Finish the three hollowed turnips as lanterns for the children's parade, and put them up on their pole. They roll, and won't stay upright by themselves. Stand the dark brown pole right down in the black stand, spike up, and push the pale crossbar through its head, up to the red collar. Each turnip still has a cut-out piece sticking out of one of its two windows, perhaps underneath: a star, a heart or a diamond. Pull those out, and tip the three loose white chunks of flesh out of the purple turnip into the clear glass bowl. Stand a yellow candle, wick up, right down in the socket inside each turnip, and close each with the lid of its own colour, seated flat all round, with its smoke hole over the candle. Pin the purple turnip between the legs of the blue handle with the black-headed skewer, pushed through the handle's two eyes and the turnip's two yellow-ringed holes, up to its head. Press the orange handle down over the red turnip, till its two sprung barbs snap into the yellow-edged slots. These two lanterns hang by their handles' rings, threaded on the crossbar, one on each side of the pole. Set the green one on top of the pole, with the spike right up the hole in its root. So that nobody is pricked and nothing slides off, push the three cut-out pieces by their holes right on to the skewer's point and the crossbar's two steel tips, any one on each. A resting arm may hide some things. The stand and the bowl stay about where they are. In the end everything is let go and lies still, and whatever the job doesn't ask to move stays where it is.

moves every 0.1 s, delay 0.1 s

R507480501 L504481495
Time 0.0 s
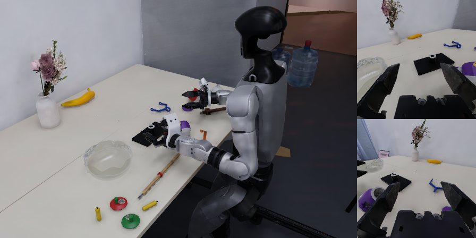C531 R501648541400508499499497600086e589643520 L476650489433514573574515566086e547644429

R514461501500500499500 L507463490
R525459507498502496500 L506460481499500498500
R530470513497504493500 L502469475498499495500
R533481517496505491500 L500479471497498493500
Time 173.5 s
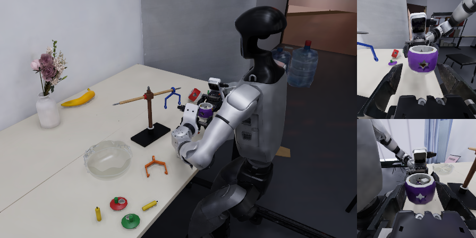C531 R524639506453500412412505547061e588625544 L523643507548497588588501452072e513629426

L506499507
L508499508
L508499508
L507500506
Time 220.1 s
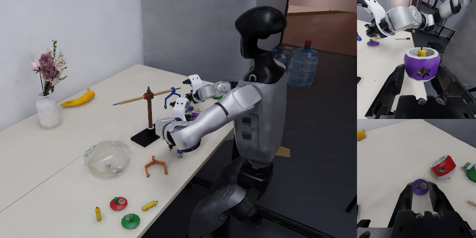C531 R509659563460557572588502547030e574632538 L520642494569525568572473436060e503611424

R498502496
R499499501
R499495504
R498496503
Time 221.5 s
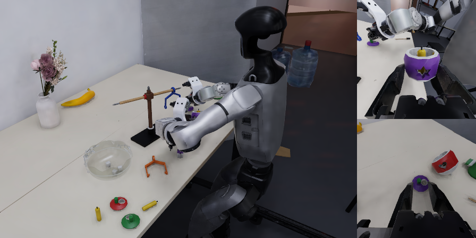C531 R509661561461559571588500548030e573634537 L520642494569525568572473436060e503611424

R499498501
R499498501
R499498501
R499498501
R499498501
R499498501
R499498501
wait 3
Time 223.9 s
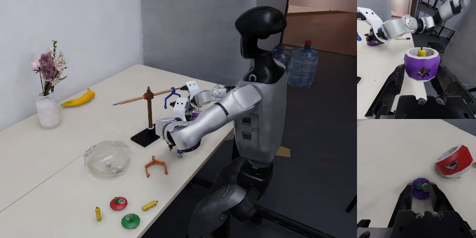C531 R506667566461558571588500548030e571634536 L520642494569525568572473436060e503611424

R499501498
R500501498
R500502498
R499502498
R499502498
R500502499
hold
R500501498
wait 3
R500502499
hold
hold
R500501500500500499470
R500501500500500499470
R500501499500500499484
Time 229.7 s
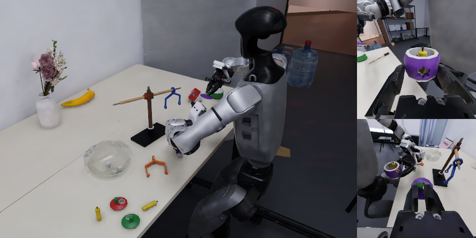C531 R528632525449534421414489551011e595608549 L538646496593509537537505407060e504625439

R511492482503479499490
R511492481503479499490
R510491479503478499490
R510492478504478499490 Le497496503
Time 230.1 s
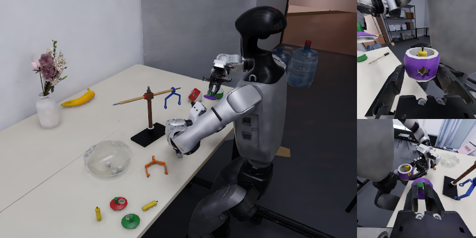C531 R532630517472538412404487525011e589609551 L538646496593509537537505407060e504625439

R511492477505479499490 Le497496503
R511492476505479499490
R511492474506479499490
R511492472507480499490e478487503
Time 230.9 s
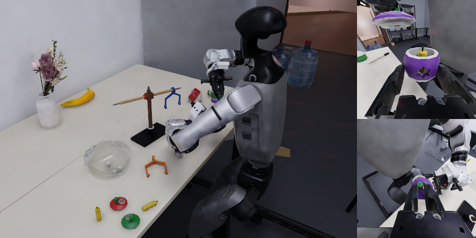C531 R538625501514552416404487476011e576605552 L538646496593509537537505407060e503624439

R504495485504493499490
R502500488503495499490e490489500
R501503491502497500490e493489500
R501504493500498499490
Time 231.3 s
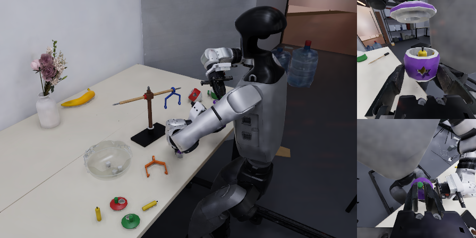C531 R539625496522558421407489466011e570603552 L538646496593509537537505407060e503624439

R502502493499498499490
R500501493500498500490
R500502493501498500490
R499501495
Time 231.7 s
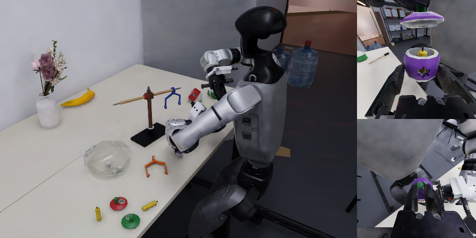C531 R540626494525559423408490463011e569602552 L538646496593509537537505407060e503624439

R499500498e498494500
R498498500e499493500
R499497500
R499497499497501499490
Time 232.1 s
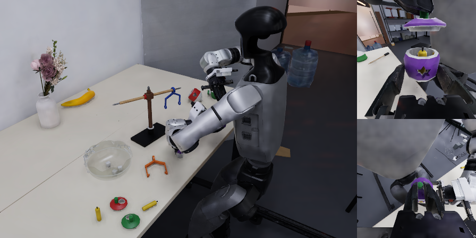C531 R541627493526560425408491461011e567601552 L538646496593509537537505407060e503624439

R498496499
R498496500
R498496500
R498496500
R498496500
R498496499
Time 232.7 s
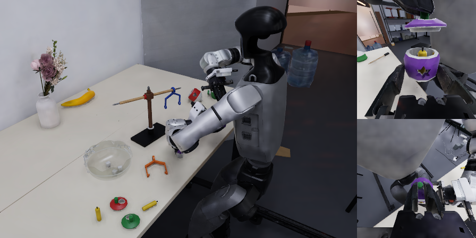C531 R540627493526560424408491461011e567601552 L538646496593509537537505407060e503624439

R499497499
R499497500
R499497500
R499497500
R499497500
R499497500
R499497500
R499498500
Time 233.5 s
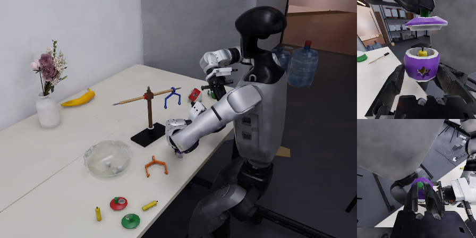C531 R540627493526559424408491461011e567601552 L538646496593509537537505407060e503624439

R499498500
R499498500
R499498500
R499498500
R499498500
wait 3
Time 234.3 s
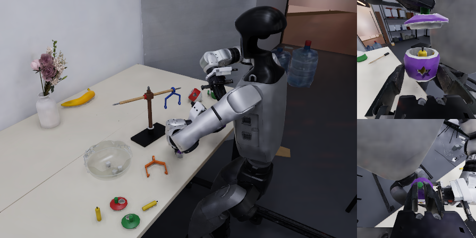C531 R540627493526559423408490462011e567601552 L538646496593509537537505407060e503624439

hold
R498504500
R498507500501500501490
R497510500
R498511501502500502490
R498511501
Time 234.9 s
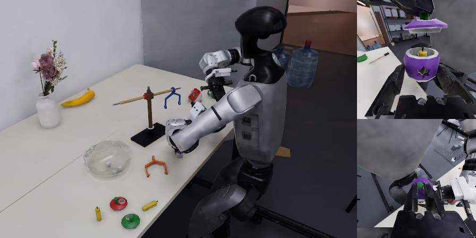C531 R540628493525559423408489462011e567601552 L538646496593509537537505407060e503624439

R498511501502500501490
R498509501e498495500
R499506500e498494500
R500503500
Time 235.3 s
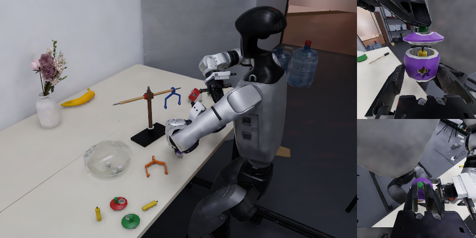C531 R539631493524560424408489463011e567602552 L538646496593509537537505407060e503624439

R502502499
hold
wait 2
R501502500
R501503500
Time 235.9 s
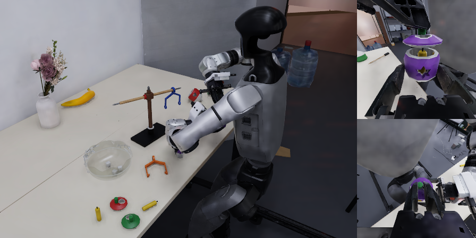C531 R539632493524560424408489463011e567601552 L538646496593509537537505407060e503624439

R501503500
R501503500
R500502500
hold
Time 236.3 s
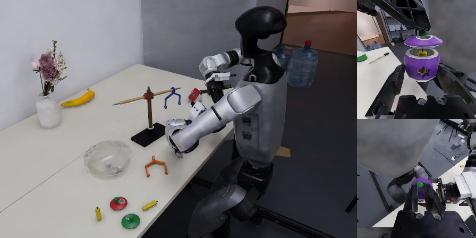C531 R539632493524560423408489463011e567601552 L538646496593509537537505407060e503624439

hold
hold
hold
hold
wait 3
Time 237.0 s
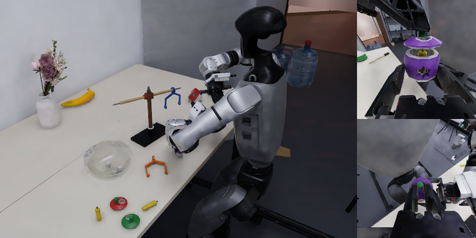C531 R539632493524560424408489463011e567601552 L538646496593509537537505407060e503624439

R501500501
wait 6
R500501501
hold
R499502501
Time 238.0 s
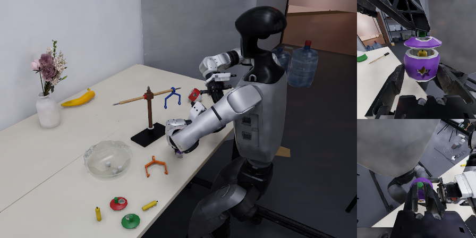C531 R539632493524560424408489462011e567601552 L538646496593509537537505407060e503624439

R499503501
R499504500
R499504500
R499503500
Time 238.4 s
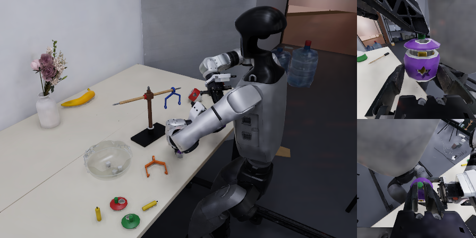C531 R539633494524560424408489462011e567602552 L538646496593509537537505407060e503624439

R499503500e498496500
R499504500e498495500
R498504500
R499504499
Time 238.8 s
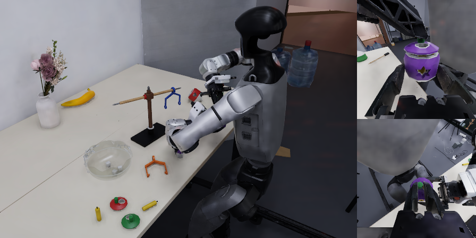C531 R539635494524561424408489462011e567601552 L538646496593509537537505407060e503624439

R498503499499501501490
R498502499
R498502500
hold
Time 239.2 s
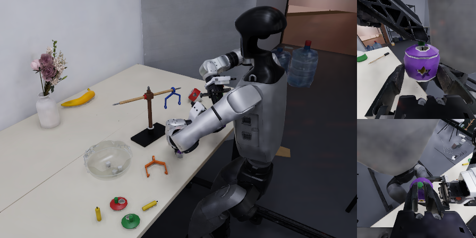C531 R539636494524560424408488462011e567601552 L538646496592509537537505407060e503624439

hold
hold
hold
R499500499500501500517
R499500499500501500517
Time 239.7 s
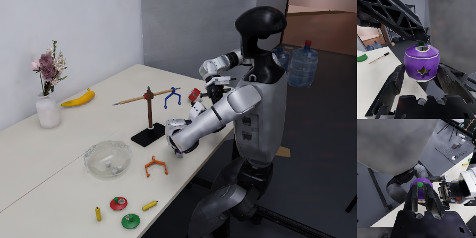C531 R539636494523560424408488462012e567601552 L538646496592509537537505407060e503624439

R500500500501500500513
hold
hold
hold
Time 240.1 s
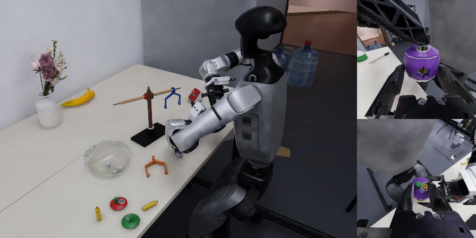C531 R538636494523560423408488463027e567601552 L538646496592509537537505407060e503624439

hold
R500486508
R498473515
R500478524496506500500
R502492529493511501500
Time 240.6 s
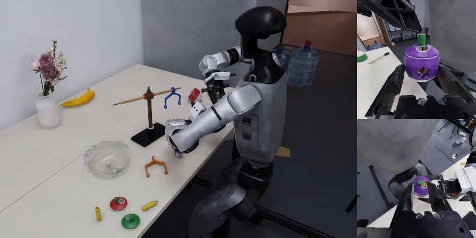C531 R539631497523562425408489463027e569599552 L538646496592509537537505407060e503624439

R506507533491516502500
R507511533491517504500
R505508524493513504500
R504508524493514505500
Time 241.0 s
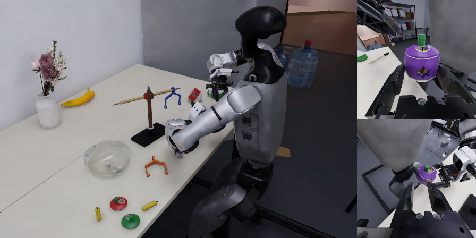C531 R541634509508555417403487482027e581599553 L538646496592509537537505407060e503624439

R505510527492517504500
R508513533492521503500
R507512533492522504500
R508512532493523504500
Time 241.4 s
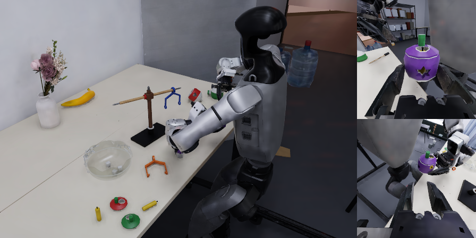C531 R544639518489547413401484503027e588600552 L538646496592509537537505407060e503624439

R509512532493523503500
R510511531494523502500
R511512531495523501500
R512512530495523500500
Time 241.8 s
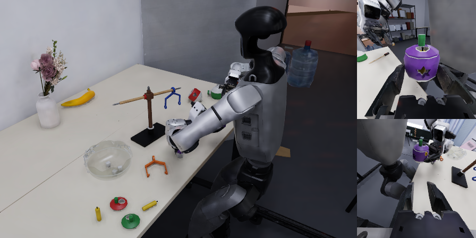C531 R548644528465539415406484531027e594603550 L538646496592509537537505407060e503624439

R513512530496524500500
R513512529496524500500
R514512529496524499500
R515511529496524498505
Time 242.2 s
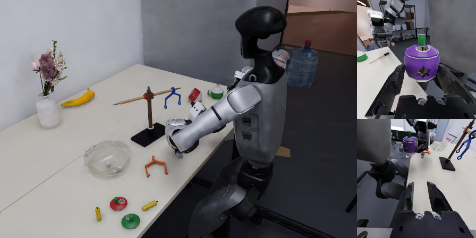C531 R551648537443534425418487556027e597606549 L538646496592509537537505407060e503624439

R516511529497524497505
R516511528497524496500
R516511528498524496500
R518512527498523495500
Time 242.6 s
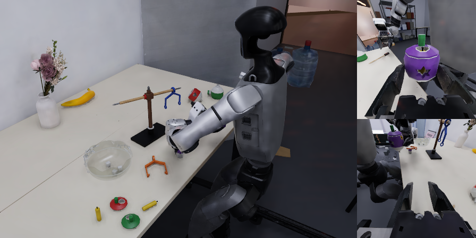C531 R556652545426533441436494577031e601609547 L538646496592509537537505407060e503624439

R519512527498523494500
R519512527498524493500
R520512526498524493500
R522512525498523492500
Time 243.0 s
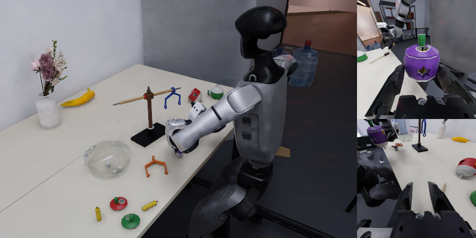C531 R561656554415535461459500591031e604610545 L538646496592509537537505407060e503624439

R523512526498523491500
R517509517498516492500e512497493
R517508516499514492500e512496493
R515507514499512492500
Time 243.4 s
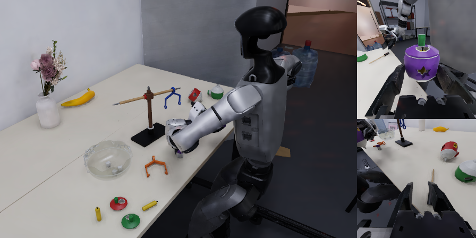C531 R566660561411541481482505598031e607609543 L538646496592509537537505407060e503624439

R513507515499512493500
R512506508499508494500
R513505508500507494500
R514504508500507494500
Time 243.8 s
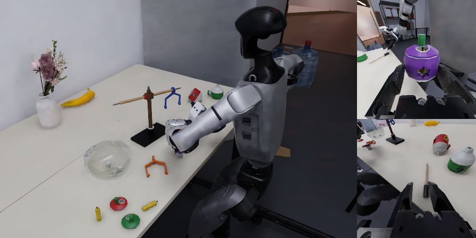C531 R568661564411545491493507600031e609608542 L538646496592509537537505407060e503624439

R515505508499508494500
R514506508499508494500
R514506507499507493500
R515506507499507493500e507495495
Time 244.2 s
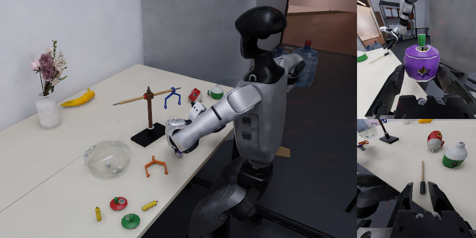C531 R570662567412547497501508600031e610608541 L538646496592509537537505407060e503624439

R514505505499506494500e508496495
R509503503500503496500
R505501503
R507503501500500497500
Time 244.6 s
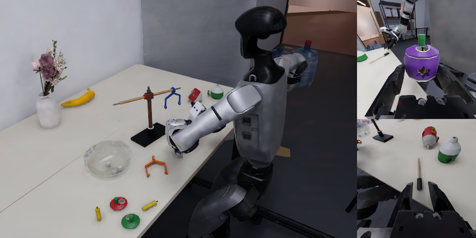C531 R572663569413550502507509599031e611607540 L538646496592509537537505407060e503624439

R508503500500500496500
R508503500500500496500
R508503500500500496500
R508502500500500496500
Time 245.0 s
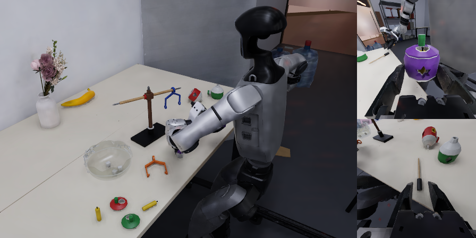C531 R571663568413550502507509599031e611607540 L538646496592509537537505407060e503624439

R509503500500500496500
R509503500500500497500
R508503500500501497500
R508503500500501497500
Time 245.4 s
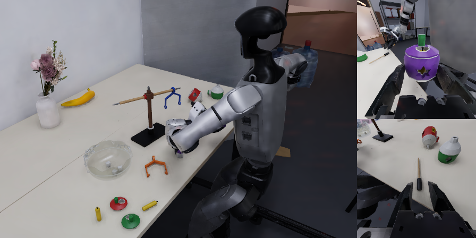C531 R572663569413550502507509599031e611607540 L538646496592509537537505407060e503624439

R508502500500501496500
R508502501501500496500
R508502500501500496500
R509503500500500497500
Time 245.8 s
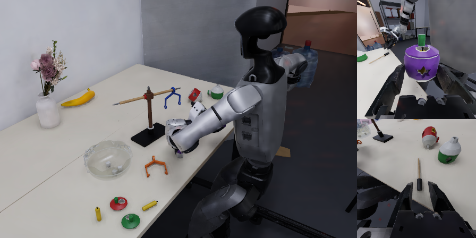C531 R571663569413550502507509599031e611607541 L538646496592509537537505407060e503624439

R509503500500500497500
R509503500500500497500
R508502500500501497500
R508502500500501497500
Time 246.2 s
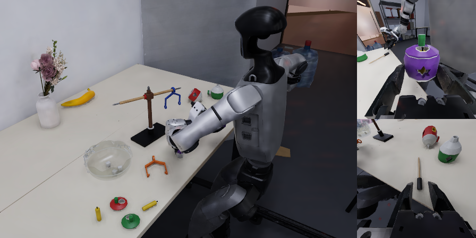C531 R572663568414550501507509599031e611607540 L538646496592509537537505407060e503624439

R507502501500501497500
R508502501501500497500
R508502501501501496500
R509502502501501496500
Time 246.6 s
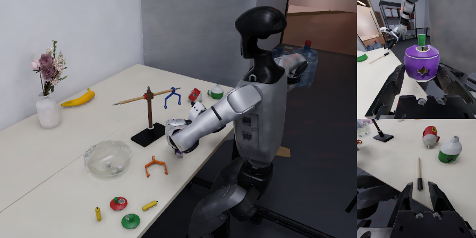C531 R572663568413550501507509599031e611607540 L538646496592509537537505407060e503624439

R508502500500500497500
R508503500500500497500
R509503500500500497500
R508502500500501497500
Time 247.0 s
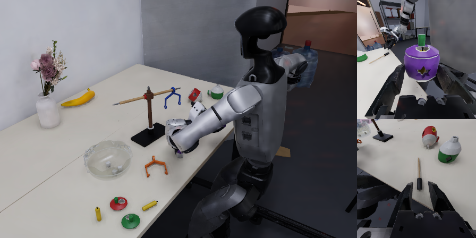C531 R572663568414550502507509599031e611607540 L538646496592509537537505407060e503624439

R508502500500501497500
R507502501500501497500
R508502502501500496500
R508502501501500496500
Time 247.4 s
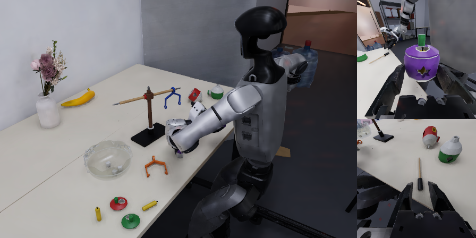C531 R571663568413550501507509599031e611607540 L538646496592509537537505407060e503624439

R509502501501501496500
R509502501500500496500
R508502500500500497500
R509503500500500496500
R508503500500501497500
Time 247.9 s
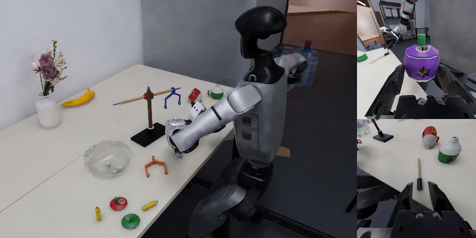C531 R571663568413550502507509599031e611607540 L538646496592509537537505407060e503624439

R508503500500501497500
R509511500500500496500
R509518499499500495500
R511519498499499494500
R510517498499499493500
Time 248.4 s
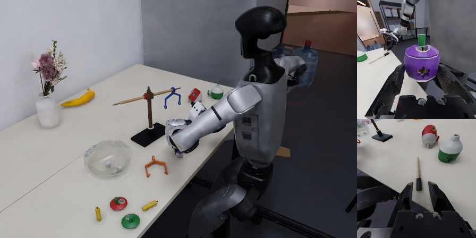C531 R571665569413550502507509599031e611610540 L538646496592509537537505407060e503624439

R507515498499500494500
R506513498499500495500
R507511498499500496500
R506509499500500496500
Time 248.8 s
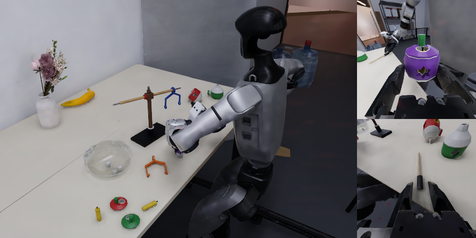C531 R570669568414551500506510599031e610613540 L538646496592509537537505407060e503624439

R505509499500500496500
R504509499499500496500
R504509499499501496500
R507507499500501495500
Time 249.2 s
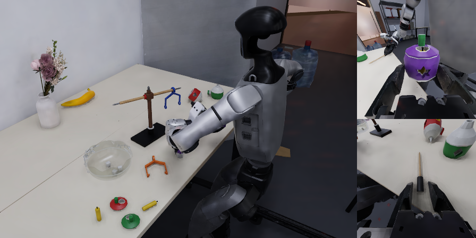C531 R568671568414551500506510599031e609614540 L538646496592509537537505407060e503624439

R508505498500500496500
R509504498499500496500
R510503500500500496500
R509504499500500496500
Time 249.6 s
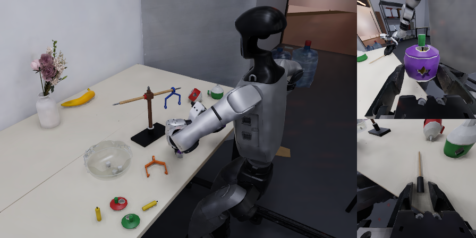C531 R567671568414551500506510599031e609615540 L538646496592509537537505407060e503624439

R509504499500500496500
R509503500500500496500
R509503499500500496500
R510504499500500496500
R510503499500500496500
R510503500500500496500
R510504500500500496500
R510504500500500496500
R510504500500500496500
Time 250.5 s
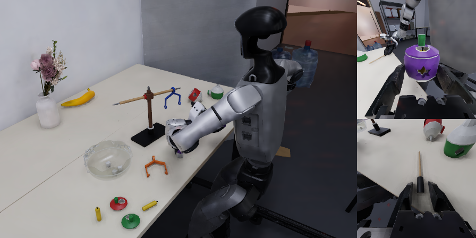C531 R567671568414551500506510599031e609615540 L538646496592509537537505407060e503624439

R509504499499500497500
R509504499499500497500
R509503499500501497500
R509503499500501496500
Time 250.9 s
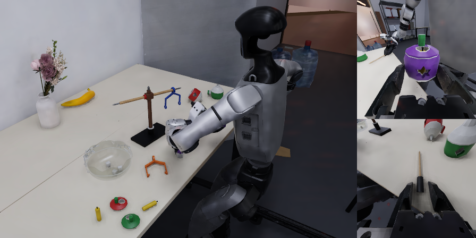C531 R567671568414551500505510599031e608615540 L538646496592509537537505407060e503624439

R508503499500501497500
R509503500500500496500
R510504500500500496500
R510504500500500496500
